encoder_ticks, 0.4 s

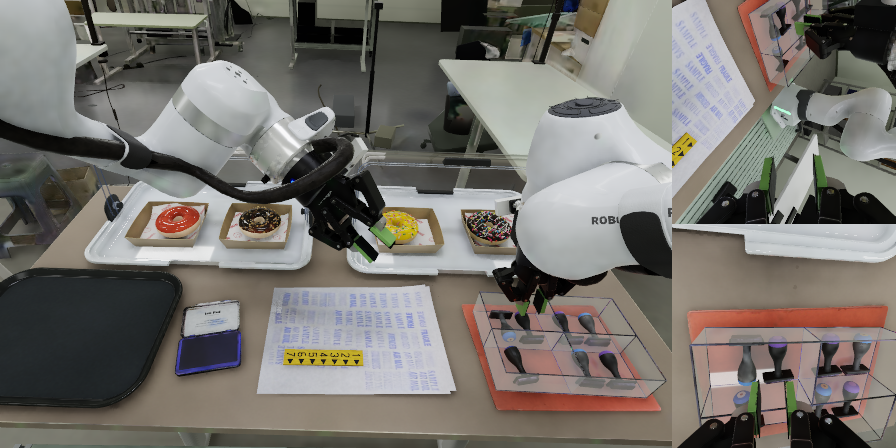R joints 9 -27 10 -157 -6 128 21, 344 -330 80, 0 -18 -98, 4 -98 18, 24. L joints -24 4 -10 -120 -64 108 20, 344 -66 203, -47 -73 -50, -9 -52 85, 38. Camera -65 3 573, 78 -1 -63, 1 -100 3
2150,1743,2157,259,1975,3508,2292,24,1781,2093,1935,683,1322,3272,2276,38

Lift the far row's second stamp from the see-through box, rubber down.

2144,1737,2172,256,1956,3503,2311,24,1781,2093,1935,683,1322,3272,2276,38
